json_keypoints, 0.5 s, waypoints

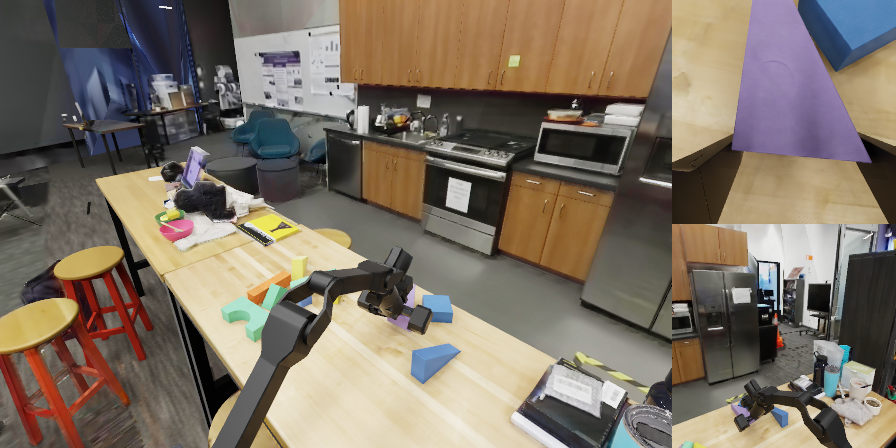R 593 -62 37, 52 -5 -85, -10 -99 0, 70. Camera -104 -313 665, 77 48 -43, 52 -86 -3
{"arm": {"points": [530.6, -55.8, 139.3, 597.7, -17.5, 37.0, 588.6, -107.3, 37.2]}}

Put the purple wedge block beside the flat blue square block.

{"arm": {"points": [532.7, -53.4, 134.9, 598.2, -35.4, 32.9, 593.3, -84.9, 33.1]}}
